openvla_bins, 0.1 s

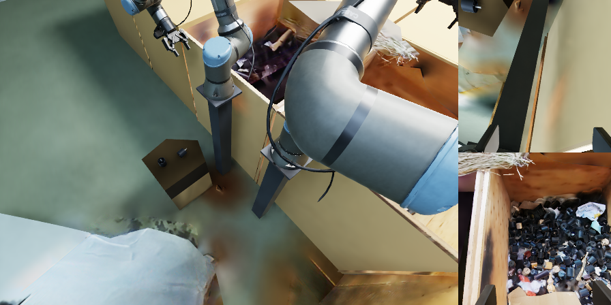R 566 -371 582, 36 15 92, 63 69 -36, 88. L -247 -543 1149, 53 75 39, 55 -65 52, 88. Camera 1674, 0 -49 -87

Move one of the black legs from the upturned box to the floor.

128 128 128 128 128 128 255 104 141 143 119 115 121 255
